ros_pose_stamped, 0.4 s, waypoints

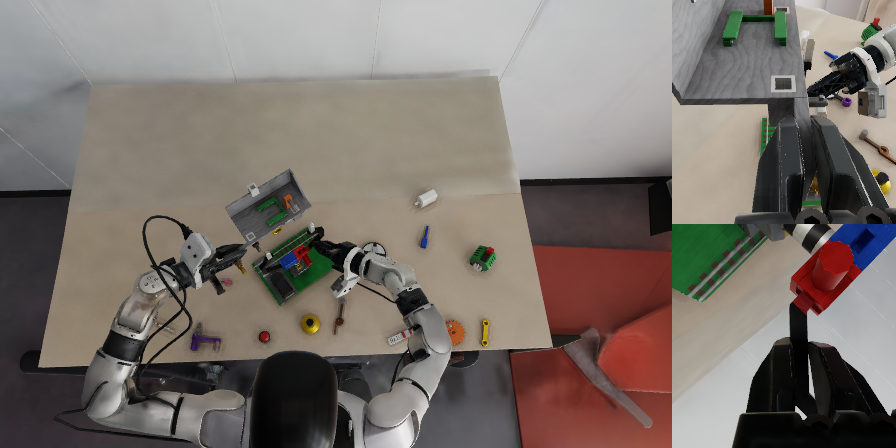R 380 6 107, 47 81 -35, -45 56 70, 10. L 309 150 254, 57 -74 -36, -79 -61 0, 8. Camera 26 -43 1092, 38 1 -92, 4 -100 1
right_pose: {position: {x: 0.3799, y: 0.0064, z: 0.1068}, orientation: {x: -0.084, y: 0.817, z: 0.463, w: 0.334}}
right_gripper: {position: 0.0097}
left_pose: {position: {x: 0.3089, y: 0.1501, z: 0.2543}, orientation: {x: 0.740, y: -0.363, z: 0.509, w: 0.248}}
left_gripper: {position: 0.0079}

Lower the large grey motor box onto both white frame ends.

right_pose: {position: {x: 0.3799, y: 0.0075, z: 0.1077}, orientation: {x: -0.089, y: 0.820, z: 0.455, w: 0.337}}
right_gripper: {position: 0.0000}
left_pose: {position: {x: 0.2986, y: 0.1344, z: 0.2546}, orientation: {x: 0.731, y: -0.366, z: 0.517, w: 0.255}}
left_gripper: {position: 0.0000}
